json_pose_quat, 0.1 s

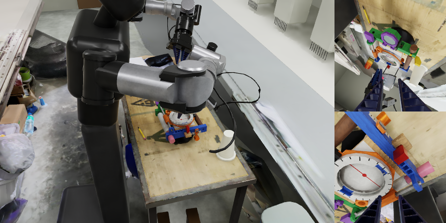R 274 -68 163, -22 11 -97, -46 -89 0, 25. L 314 241 233, -26 -69 -67, 84 18 -51, 23. Camera 113 -981 905, 9 78 -62, 99 -12 0
{"right": {"position": [0.274, -0.068, 0.163], "rotation": [0.029, -0.963, 0.236, 0.123], "gripper": 0.025}, "left": {"position": [0.314, 0.241, 0.233], "rotation": [0.088, 0.503, 0.764, -0.393], "gripper": 0.023}}

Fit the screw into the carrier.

{"right": {"position": [0.277, -0.067, 0.168], "rotation": [0.032, -0.964, 0.237, 0.121], "gripper": 0.026}, "left": {"rotation": [0.089, 0.503, 0.764, -0.394], "gripper": 0.022}}
